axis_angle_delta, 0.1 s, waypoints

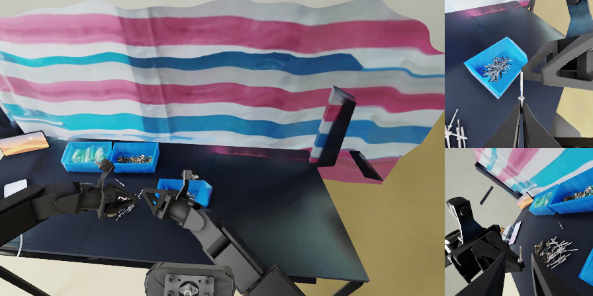R 418 166 145, 47 88 -8, 48 -33 -81, 28. L 405 209 126, 26 -84 -47, -76 -48 44, 3. Camera 4 -29 883, 62 1 -79, 5 -100 3

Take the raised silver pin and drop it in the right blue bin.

right position: 0.5 1.0 -0.4; rotation: 0.42 0.90 -0.05 0.9; gripper: 2.8
left position: 0.0 0.0 0.0; rotation: 0.33 -0.83 -0.46 0.1; gripper: 0.0
